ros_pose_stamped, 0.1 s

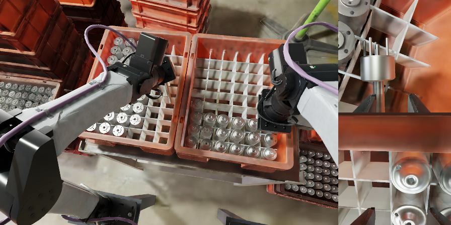R 307 -190 113, 8 -4 -100, -100 -1 -8, 40. L 427 116 109, 61 -6 -79, 32 -90 31, 24. Camera 94 -15 666, 33 15 -93, 17 -98 -10
right_pose: {position: {x: 0.3071, y: -0.1900, z: 0.1131}, orientation: {x: -0.708, y: 0.705, z: -0.044, w: 0.013}}
right_gripper: {position: 0.0395}
left_pose: {position: {x: 0.4275, y: 0.1164, z: 0.1091}, orientation: {x: 0.924, y: 0.204, z: 0.308, w: 0.100}}
left_gripper: {position: 0.0238}

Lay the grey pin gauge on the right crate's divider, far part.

right_pose: {position: {x: 0.3067, y: -0.1901, z: 0.1131}, orientation: {x: -0.707, y: 0.706, z: -0.044, w: 0.013}}
right_gripper: {position: 0.0388}
left_pose: {position: {x: 0.4187, y: 0.1151, z: 0.1030}, orientation: {x: 0.928, y: 0.205, z: 0.297, w: 0.096}}
left_gripper: {position: 0.0227}
